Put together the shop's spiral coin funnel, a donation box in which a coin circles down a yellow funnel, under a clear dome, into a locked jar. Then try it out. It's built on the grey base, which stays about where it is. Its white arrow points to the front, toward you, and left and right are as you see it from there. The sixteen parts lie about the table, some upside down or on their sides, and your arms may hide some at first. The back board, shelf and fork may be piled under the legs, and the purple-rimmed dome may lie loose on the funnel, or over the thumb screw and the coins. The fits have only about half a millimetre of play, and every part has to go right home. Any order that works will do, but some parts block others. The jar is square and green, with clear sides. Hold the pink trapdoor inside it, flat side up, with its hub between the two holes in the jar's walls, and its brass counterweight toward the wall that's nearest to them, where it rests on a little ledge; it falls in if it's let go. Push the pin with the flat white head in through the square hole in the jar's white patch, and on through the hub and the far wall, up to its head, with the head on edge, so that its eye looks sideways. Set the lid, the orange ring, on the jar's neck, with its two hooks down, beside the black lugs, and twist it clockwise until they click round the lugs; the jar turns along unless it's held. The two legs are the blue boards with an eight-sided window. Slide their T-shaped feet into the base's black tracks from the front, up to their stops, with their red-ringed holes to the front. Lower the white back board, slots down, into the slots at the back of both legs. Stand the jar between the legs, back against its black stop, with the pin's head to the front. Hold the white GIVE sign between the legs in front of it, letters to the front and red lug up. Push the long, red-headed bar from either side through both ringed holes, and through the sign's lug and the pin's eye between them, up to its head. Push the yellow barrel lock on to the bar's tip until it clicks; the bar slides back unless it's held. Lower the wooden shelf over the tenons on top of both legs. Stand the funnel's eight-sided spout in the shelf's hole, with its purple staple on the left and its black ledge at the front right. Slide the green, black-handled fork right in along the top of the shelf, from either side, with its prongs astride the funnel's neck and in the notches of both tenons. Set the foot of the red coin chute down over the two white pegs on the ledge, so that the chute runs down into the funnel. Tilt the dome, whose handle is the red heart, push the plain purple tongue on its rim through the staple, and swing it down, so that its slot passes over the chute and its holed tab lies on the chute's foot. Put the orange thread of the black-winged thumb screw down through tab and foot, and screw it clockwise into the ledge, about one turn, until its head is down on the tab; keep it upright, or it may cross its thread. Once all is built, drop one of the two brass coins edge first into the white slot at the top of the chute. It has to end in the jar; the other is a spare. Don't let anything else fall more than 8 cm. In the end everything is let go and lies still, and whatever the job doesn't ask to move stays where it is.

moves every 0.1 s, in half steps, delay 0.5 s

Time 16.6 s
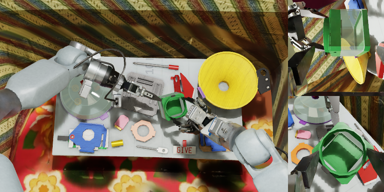C575 R523789319438560550549481585071e615735203 L512787324589531467480592533087e399713290

R502502500 L490498503
R502502500 L488498505
L488500503e505480512
R502502500 L492502503e507480511
R504502500 L498504500
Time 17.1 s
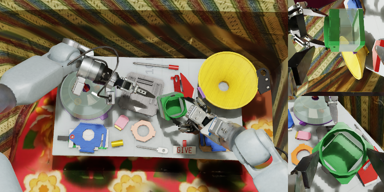C575 R523789319438560550549481585071e615734203 L507786326589531468480592533087e398708292

R504502500
hold
hold
hold
hold
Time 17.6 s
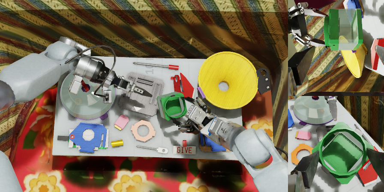C575 R523789319438560550549481585071e616734204 L505785326589531467479592533087e399705294

hold
Le511478515
Le527456530
L496504496e538446535
L492508497e541450534
L493508495e547454532
L493508495e551456529
L494506497
L493506495
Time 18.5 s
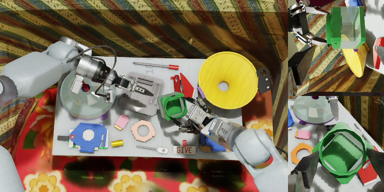C575 R523789319438560550549480585071e616734204 L506784327590530468481593532087e403700297

L498502498
hold
hold
R489508507476510500490 L467500515499476486462
R479516516454522500490 L435502532495454472462
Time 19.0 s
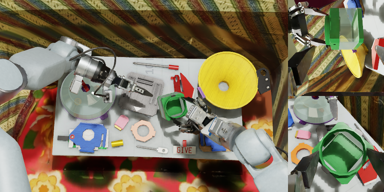C575 R523789319438560550549481585071e616734204 L505785326589531467480592533087e412690304

R472502523464518501490 L431518517490462483472
R486502517478510498490e568402624 L468514501491478495491
R503514510481506492490 L489500507496484498500
R493512507482506496490 L480504504494486501500
R491510509482508496490 L480504504492486501500
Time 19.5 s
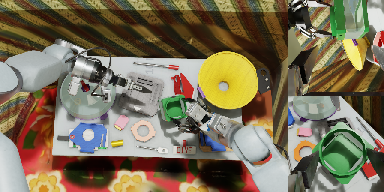C575 R523791319441567545554492584071e616734208 L501784330594525478483593531068e409691302

R495512511482508496490 L478506506492484501500
R480518520477512492490 L459520508479470514500
R465528530473518489490 L441536510467456529500
R442534540488516479490 L445532495461460530500
R434542549503514470490e415512621 L466522485460470524500
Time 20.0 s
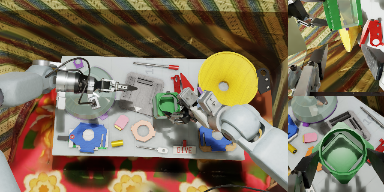C575 R518792321444575535563511577071e624719235 L492787333598520496481596522050e397695295

R418548544511518471490 L475520488455472516500
R416548550516524474490 L473520491451470513500e480476482
R444550542510520483490e406532567 L473524489444468507500e487486489
R467546535505514491490e435504551 L479518490442466500500
R501526530503508494490 L483520490439468494500
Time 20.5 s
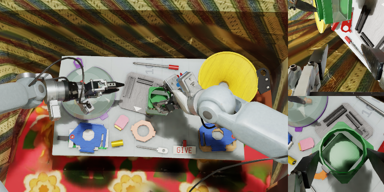C575 R510798328458586530576515564071e616709261 L481795337589541519460591490050e386687288

R501508510 L483522488435466492500
Re494468521 L481522492437468492500
Re493458527 L483522490441470490500
R498498504 L483522494443468489500e498530496
L481526488441470490500e489540487
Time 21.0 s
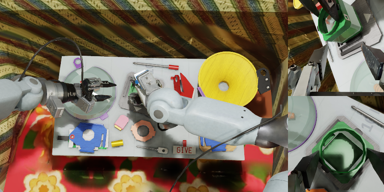C575 R495809339477588543586497551071e595717280 L474800337580556519466570436050e383682285

L490512497467482493500
Re495484511 L494506503494494499500
Re495484511
hold
hold
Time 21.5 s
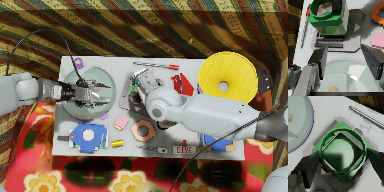C575 R496809340478588543587497550071e594712283 L470806335581557510496523403050e385684287

hold
hold
hold
hold
hold
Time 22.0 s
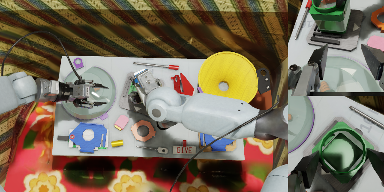C575 R496809340478588543586497550071e593710285 L469807336582557510502515401050e384687286

R500502500
R500508500
R500512500e491484513
R496510498e488480517
R494504503
R498502502502500504490
R502502500503500508490
R504502498503500510490e517492492
R504502496503500510490e517492492
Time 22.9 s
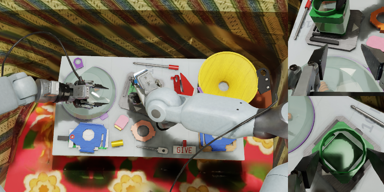C575 R495811340478588543586497550071e592709285 L469807335582556510502515401050e384687286

R504504498501500506490
R504506500
R502504500
hold
hold
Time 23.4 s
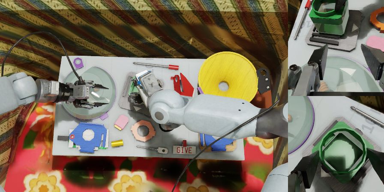C575 R496812340474586545586500550071e594708285 L469807335582556510502515401050e384687286

hold
R502502500500500500515
R502502500500500500515
R502502500500500500512
hold
hold
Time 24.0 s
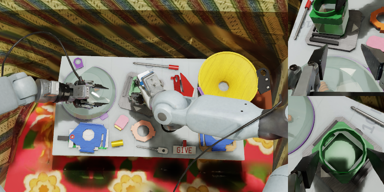C575 R496812340473585545586501551071e595707285 L469807335582556510502515401050e384687286

hold
hold
hold
hold
hold
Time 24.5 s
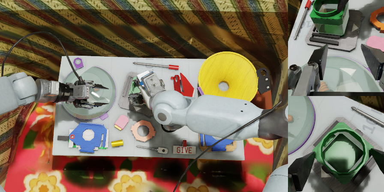C575 R496812340472585545586501551084e596706284 L469807335582556510502515401050e384686286

hold
R503470494 L501504494492488525500
R507442487 L505510487485476550500
R512438461502478502460 L524494476481474556500
R522456432502460504460 L527496469479472556500
R545490401502452502460 L529500463479468550500
R543506387502450502475 L530504461480466542500
R554530368498448502486 L530508459486464523500
R557542362500448504494 L532512461491460507500
R558554374500452502500 L529524445492446497500
R549558385498454502500 L537526442497438492500
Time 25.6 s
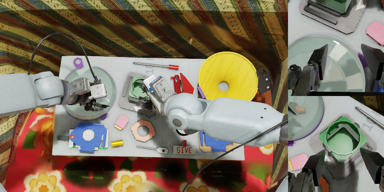C575 R501803331464584541576501565050e606699279 L468812333544588516524505403050e388674290

R543566405500454502500e517508470 L536526436498436496500
R548578413502456500500e508520481 L533522443496438502500
R529552449500476500500 L525510465498466502500
R515520485 L517502484498492498500
R499498506
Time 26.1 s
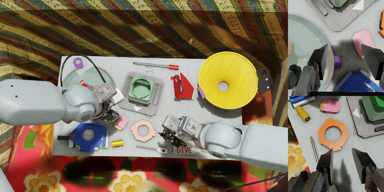C575 R514811301446581521538501593030e621692264 L473815324525595521562501422050e394679294

R498498504
R498498504
R498498504
R496498502
R496498502
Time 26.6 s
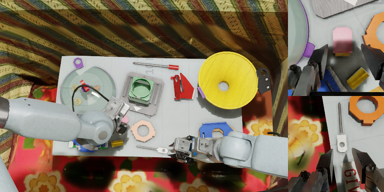C575 R521823287442581508515501599030e622694261 L478819315516595526584500446050e396690295

R496498502
R496498502
R498498502
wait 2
R496504500 L500504502
R492508501 L500510504
R492508501 L502512502
R494510501 L504512500
R494510501 L504514500
R494510501 L502512502
R494510501 L502512502
R492512501 L502514502
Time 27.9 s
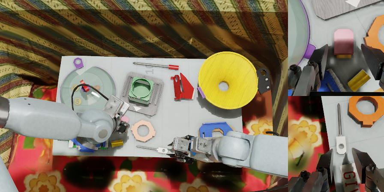C575 R520823287442581508514500599030e622694261 L477820316516595526585500447050e396691295

R492510499 L504514500
R494510501 L502514500
R494510501 L504514500
R494510501 L502514500
R492510501 L502514500
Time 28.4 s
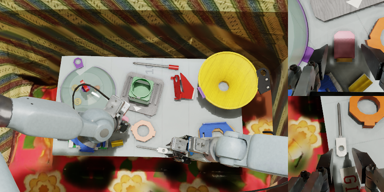C575 R518826288442581508514500599030e620696263 L478822317517595526585500447050e397692296

R492510501 L502514500
R494510501 L502514498
R494510501 L502514498
R494510501 L502514498
R492510501 L502514500
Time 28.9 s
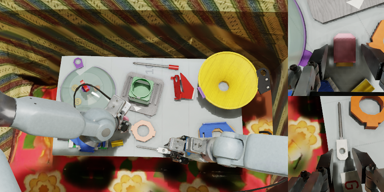C575 R517828288442581508514500599030e619698265 L479825318517595526585500447050e399694296

R496506500 L502510498
L500506496
L499504494
L499504494
L502502496
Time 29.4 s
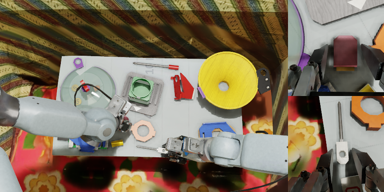C575 R515830288442581508514500599030e617700266 L479827319517595526585500447050e400695297

L502502496
L502502496
L500502496
L500502496
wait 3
L502500496
hold
hold
R500500500500500500476 L500500500500500500470
R500500500500500500476 L500500500500500500470
R500500500500500500484 L500500500500500500479
R500500500500500500489 L500500500500500500485
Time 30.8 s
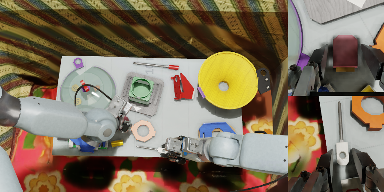C575 R515831288442581508515500599030e617700266 L479828318517595526585500447050e400696297

R500500500500500500489 L500500500500500500485
R500500500500500500489 L500500500500500500485
hold
hold
hold
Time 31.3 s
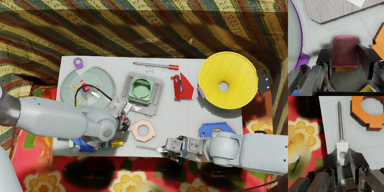C575 R515831288442581508515500599018e617700266 L479828318517595526585500447035e400695297

hold
R500474500 L500476500
R500446500 L500450500
R496440498495514509490 L492434505500512498490
R489448493492526517490 L487432509499522494490
R490468485484540526490 L464438518497540492490
R486476481479550534490 L452442521493556491490
R486484483477558536490e525538427 L441440532495558494490
R483486486478560538490e520542432 L442438540500558496490
R473486493478558538490 L460440546509552505490
R470488501477556536490 L473444551517542512490e529422509
